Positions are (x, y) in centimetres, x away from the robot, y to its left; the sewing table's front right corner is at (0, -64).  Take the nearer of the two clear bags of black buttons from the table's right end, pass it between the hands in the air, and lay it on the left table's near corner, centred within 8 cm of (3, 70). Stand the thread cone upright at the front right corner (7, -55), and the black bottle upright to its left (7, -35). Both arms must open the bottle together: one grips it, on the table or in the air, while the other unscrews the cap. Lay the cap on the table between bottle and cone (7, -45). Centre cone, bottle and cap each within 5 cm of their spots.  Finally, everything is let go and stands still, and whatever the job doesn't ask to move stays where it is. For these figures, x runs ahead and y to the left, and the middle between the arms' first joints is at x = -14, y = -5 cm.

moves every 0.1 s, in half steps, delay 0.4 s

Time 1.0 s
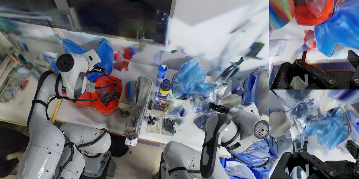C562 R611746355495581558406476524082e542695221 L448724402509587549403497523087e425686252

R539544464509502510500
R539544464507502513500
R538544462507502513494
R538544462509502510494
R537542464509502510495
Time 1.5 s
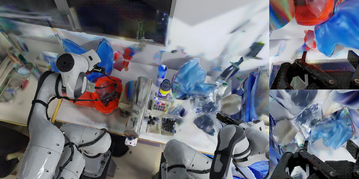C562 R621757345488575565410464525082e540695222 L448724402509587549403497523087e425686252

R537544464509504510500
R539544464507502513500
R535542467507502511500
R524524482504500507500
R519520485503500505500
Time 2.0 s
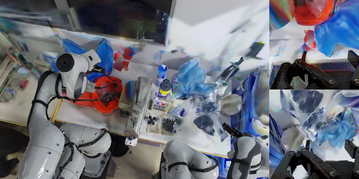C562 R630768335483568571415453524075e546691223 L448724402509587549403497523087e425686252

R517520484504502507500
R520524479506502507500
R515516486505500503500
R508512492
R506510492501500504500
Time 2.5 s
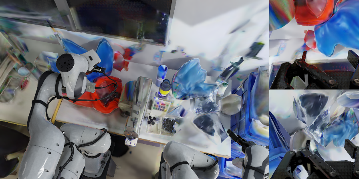C562 R637776329479563574420445524075e555689222 L448724402509587549403497523087e425686252

R508510492
R512510491
R508510492502500501500
R506512490503500503500e511510493
R506508492
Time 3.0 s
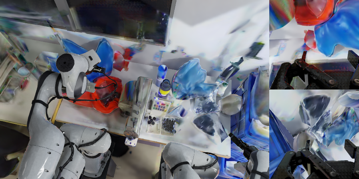C562 R639780325477560577422442523075e559690221 L448724402509587549403497523087e425686252

R506502499
hold
hold
hold
hold
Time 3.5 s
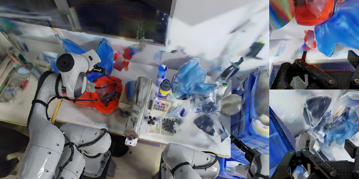C562 R641782324476559577423440522075e562691221 L448724402509587549403497523087e425686252

R500518502503502505500
R501534506506500509500
R503552512510498514500
R506556515510498516500
R505562513512500516500
R503560512514500515500
R500558516512500514500
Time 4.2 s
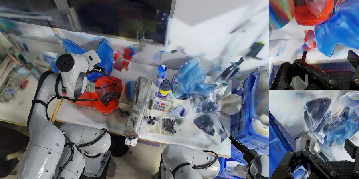C562 R640787324474555579426436520075e567693219 L448724402509587549403497523087e425686252

R499558521509500512500
R493548529506500507500
R488536534503500503500
R485524532
R484518529
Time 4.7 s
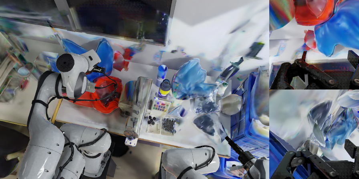C562 R640802328466543584437424513075e583703216 L448724402509587549403497523087e425686252

R492510518
R495510514
R495510514
R492512518
R496508515
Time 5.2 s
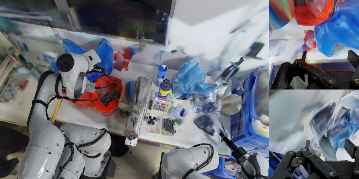C562 R637809335465540584439422512075e592709216 L448724402509587549403497523087e425686252

R497506511
R496506509
R495508512
R495510514
R497506511
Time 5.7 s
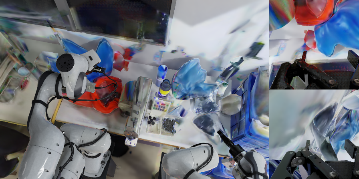C562 R635812339465540584439422512075e594711216 L448724402509587549403497523087e425686252

R499504504
hold
hold
hold
hold
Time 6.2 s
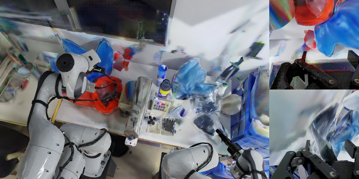C562 R633813342465540585439422512075e596713216 L448724402509587549403497523087e425686252

R503496495
R505492488
R504492491500498500460
R501496494500498500460
R498500500500500500460
R500500502500500500460
R500502502500500500460
R500502502500500500460
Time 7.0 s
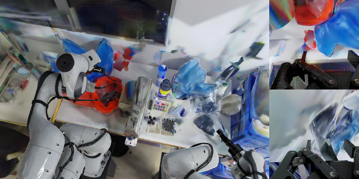C562 R634812340465540585439422511067e595712216 L448724402509587549403497523087e425686252

R500502500500500500460
R500502500500500500460
hold
hold
hold
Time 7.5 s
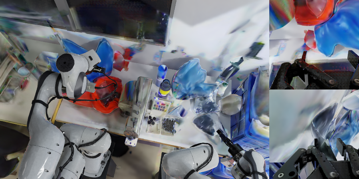C562 R634812340464540585439422511044e595712216 L448724402509587549403497523087e425686252

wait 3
R494484499500498498490
R487466499501496496490
R476440495503494495490
R469426493505492495490
R473430492505492495490
R475432498506488490490
R474430502507482486490
R473434500507484488490
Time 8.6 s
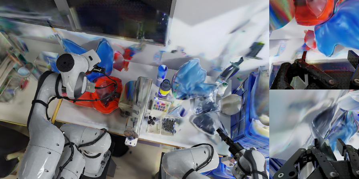C562 R631805340463540584436424508044e591708216 L448724402509587549403497523087e425686252

R475438500509480486490
R476438502512476481490
R479432507511472479490
R479436505511474477490
R478438501511474479490
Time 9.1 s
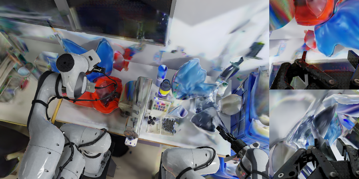C562 R625789340457540581427432494044e579703215 L448724402509587549403497523087e425686252

R478438501511474479490
R476438504511474479490 L514494497502506500500
R475438508511474479490e499528488 L528490495502514500500
R469440509511472479490e505528488 L549482490504524499500
R470440511511472479490 L557478488503528497500
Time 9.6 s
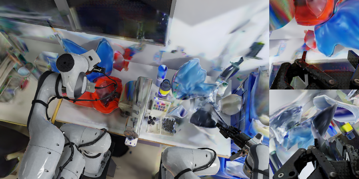C562 R620775342447542574419449471044e575705213 L448724402509587549403497523087e425686252

R468442514511474479490 L561474487505530497500
R464442515511474477490 L560476485504530499500
R457442519509476479490 L559478488503528497500
R456444521507476480490 L557478488503528497500
R468464514505484488490 L535486493502518500500
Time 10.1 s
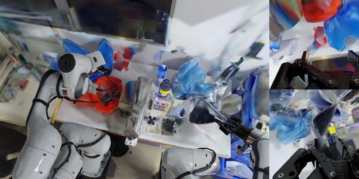C562 R613759345438547564422474444044e577711211 L458720400518585549409496540087e418687253

R469466516506486490490 L539484493502520500500
R463460517509482486490 L550478492504526499500
R449452527508480482490 L565474488505532497500
R450456531506482484490 L563478489503530497500
R453460528507484486490 L562476491503530497500
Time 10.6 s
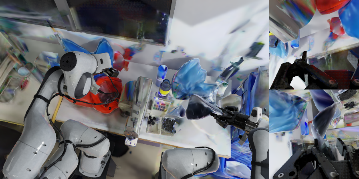C562 R604747351435553555432492427044e584714212 L472715397530583547421495561087e408688258

R451460526507484486490 L562474491506530499500
R453460528507484486490 L562476491506530499500
R451460528507482486490 L561478489504530499500
R453460528506482484490e536470528 L561480489503530497500
R456462529506482484490e532464531 L564480491503530497500
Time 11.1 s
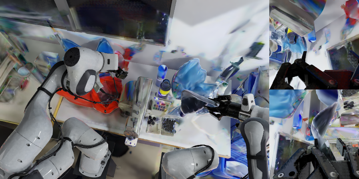C562 R592737358435559548446508416044e593714215 L487709394544581540440492580087e400685267

R456462529506484484490 L565486488503530497500
R454462530507484486490 L566488490504530499500
R453460528506484484490 L566492490506530499500
R454462530506482484490 L566494490506528499500
R456462529506482484490 L565498488503528497500
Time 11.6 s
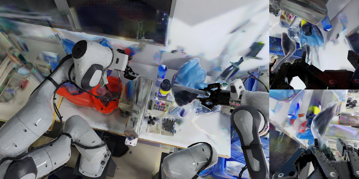C562 R579727366436565542463521410044e603708222 L504704390555578530465489593087e395680279

R460464528505484486490 L561498489503526497500
R475476516502492491490 L538500495501516498500
R482482512502494491490 L528502497502512500500
R482484509504492491490 L528502495502514500500
R476480512502492491490 L535502493500514500500
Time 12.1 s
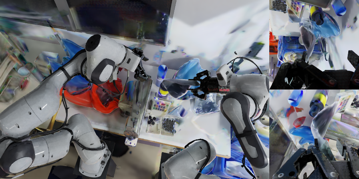C562 R568718374439570537480532407044e611701232 L519702387561577519489485598087e395674292

R481484513501494494490 L530502497502510500500
R492490508501496496490 L516500498502506500500
R494492501501498496490 L510500500500506498500
R493492504501498496490 L512502499
R489490505501496494490 L516502498500506500500
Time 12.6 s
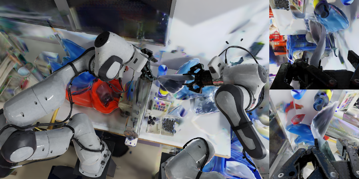C562 R560712378441574534492536407044e614694240 L529703385564576511504483598087e397671301

R489490507501496496490 L516500498502506500500
R493492506501498496490 L514500499502506500500
R497494503 L510502500
R498496500 L508500500
L504498501
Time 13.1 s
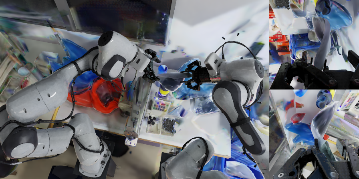C562 R558710380442575533496538408044e615692243 L532704384564576508509482598087e398670304

hold
hold
hold
hold
hold
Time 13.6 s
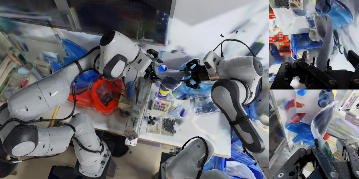C562 R557709381443575533498539408044e615691244 L534704384565576508511481598087e399669305

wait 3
L509512502502502501500
L520524505505504503500
L533540508507504504500
L535546508507502504500
L531542507505502503500
L526534506
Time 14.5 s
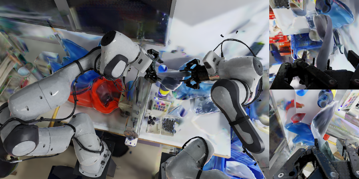C562 R557709381444576533497538408044e615691244 L535705384564576507512481597087e400668306

L524528505
L523528503
L513518503
L509514504
L509514502
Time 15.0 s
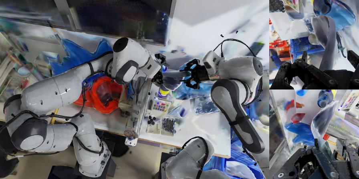C562 R557709381444576533497538408044e615691244 L543715386562578509514477596087e407664310

L513516501
L511512502
L507508502
L507510502
L509512502
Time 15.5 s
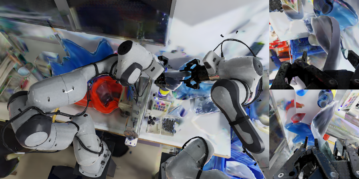C562 R557709381444576533497538408044e615691244 L547720386562578509514477596087e410663312

L509512502
L504506501
hold
hold
L500500500500500500460
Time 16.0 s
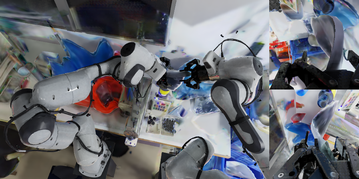C562 R557709381444576533498538408044e615691244 L549723387562578509514477596087e413662314

L500500498500500500460
L500500498500500500460
L500500498500500500460
R499498504 L501502496500500502460
R497496503 L499506496500500502460
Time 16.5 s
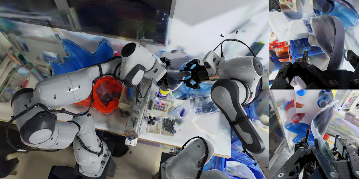C562 R557709381444576533498538408044e615691244 L550724387562578509514477596085e414661314

R497496503 L499506496500500502460
R499496502 L501506496500500502460
R499496502 L501504496498500500460
R499496502 L501506496
R499496502 L501506494
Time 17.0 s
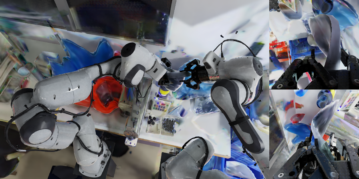C562 R557710381444576532498538407044e615690244 L550723387563577510514476596056e413662314

L501504494
L501504494
L501504494
L501504494
L501506494
L501504494
L501504494
L501504494
L501504494
L501504494
R500498502500500500527 L501504494
R500498502500500500527 L501504494
R500498502500500500527 L501504494
R502502500500500500520 L501502496
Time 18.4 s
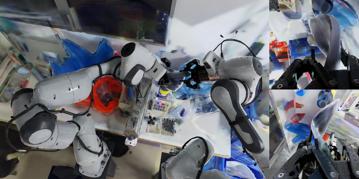C562 R557709381444576533498538408044e615690244 L550723387563577510514476596056e413662314

R501504498500500498511
R501506496 L501496504
R501508496 L499496504
R501504498 L499498504
R501504498
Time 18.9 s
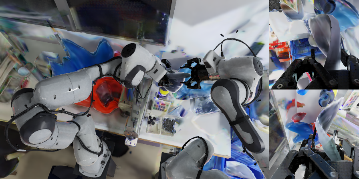C562 R557708381443575534497539408070e615690245 L550724386562578509515477596056e413662314

hold
hold
hold
hold
R511486493
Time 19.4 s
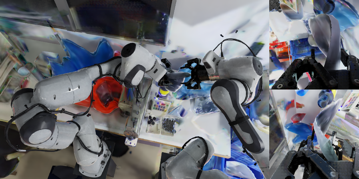C562 R557709381444576533498539408071e615691244 L550724387562578509514477596056e413662314

R521472487
R536454479 L488488503500498500490
R539448476 L477478506500496498490
R529462483 L474478502
R530474478499500502500 L462474503495494497490
R535478473497500505500 L454466507495490495490
R529482476 L462470505497494497490
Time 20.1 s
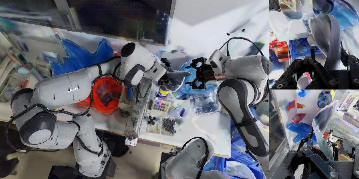C562 R562703378444576533498539408071e615692243 L549722387563577510513477596056e412662313

R531500474498500507500 L457478500496492499490
R534518471498502509500 L452482505493488496490
R548520462498504511500 L434472508494486493490
R547524456498504511505 L426480501492486494490
R539536464496504509505 L433490502492484494490
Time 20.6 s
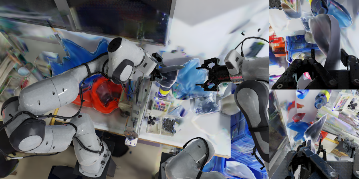C562 R571696372443575533496537407071e614695239 L539715389565575511506480598056e404666308

R538538468496504509500 L435492505492484494490
R541536465497504511500 L433496502492484492490
R541536463497504511500 L428502501492484492490
R539538466498504511500 L431506502492484492490
R539536466498504509505 L433506502492484492490
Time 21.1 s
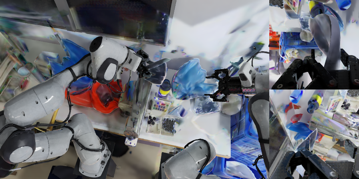C562 R582703362437571533489534407076e613704231 L523709391568571515492487599056e395673298

R541538463497504511505 L433504502492484492490
R541536463497504511500e467508475 L432504500492484492490
R539538466497504511500e463500476 L430506501492484492490
R537538464496504509500 L431504502491482490490
R537538466497504511500 L431506502492482492490
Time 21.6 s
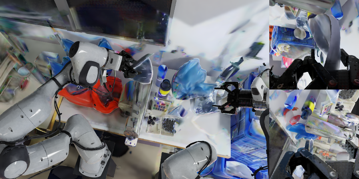C562 R593713353432565534482530406079e608713223 L505709393572567521476496597056e388684285

R536540469497504511505 L430506501492484492490
R535544467498504511505e472498486 L430504501490484492490
R533544467498504511500e468488487 L433504502490484492490
R529550466497506511500 L432506500490484492490
R520552471495504512500 L433506502492484492490
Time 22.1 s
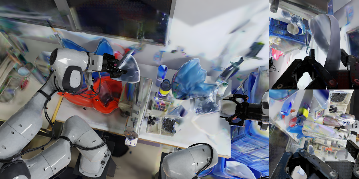C562 R602722344428560535476525406081e601716218 L489710394574562527462505592056e386694273

R519556477497504513500 L432506500492484492490
R517558477497504513500 L432508500492484492490
R513560476497504511500e480496493 L432510498490484492490
R509560477497504511500e480490495 L432510498489484490490
R504562483496506509500 L434510498492484492490
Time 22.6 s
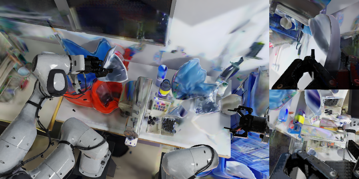C562 R610736335423553536468518407086e594717214 L469711395574558534448518584056e391702260

R503564485497506511500 L434512498492482492490
R499564486497506511500 L433516496490484492490
R499566488498504511500 L433518494490484492490
R495564489498504509500 L433518496489484490490
R493566489497506511500 L437518495492484492490
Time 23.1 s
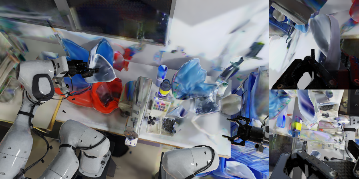C562 R613751329420546538463511408086e590719212 L450713396573554542437529572056e397706252

R495562489496506509500 L437522493492486492490
R497558486498504509500 L434524491490484492490
R498556490498504509500 L435526493490484492490
R499540494498504507500 L438526490490484492490
R501522498 L440528490489486490490
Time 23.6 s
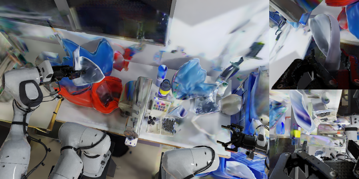C562 R611768325417538541458504410086e589722211 L433717395571551549430540559056e404708247

R501510498 L438528490492486492490
R502508500 L438530490492486492490
R502504500 L441532487490486492490
L443534485490486492490
L443534485490486492490
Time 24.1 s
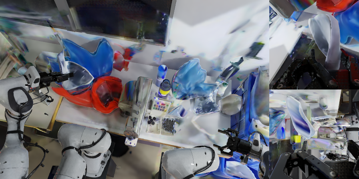C562 R610778323416535542455500411086e588724210 L416723393567549555426551545056e410708244

L443536485492486492490
L443536485492486494490
L443534485492486494490
L443536487490486492490
L443536487490486492490
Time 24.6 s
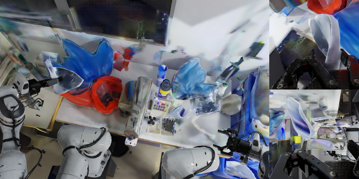C562 R610778323416535542455500411086e588724210 L400732390563548561426560530056e414705243

L443536487492486492490
L443536487492486492490
L443536487492486492490
L444534489490486492490
L444536489490486492490
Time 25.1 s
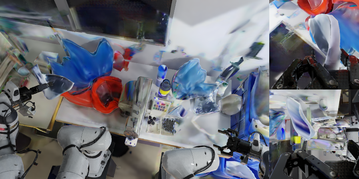C562 R611778323416535542455500411086e589724210 L384741386558548566427567515056e415702244

L443536487492486492490
L443536487492486492490
L443536487492486492490
L446534488490488492490
L446534488492486492490
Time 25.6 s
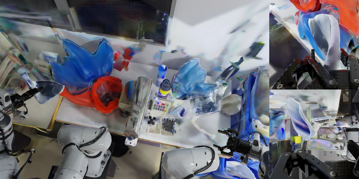C562 R611778323416535542455500411086e589724210 L368750383552549570432573500056e413700247

L441534487492486492490
L443536487492486492490
L446538488492488492490
L446540490490488492490
L448540490492488492490
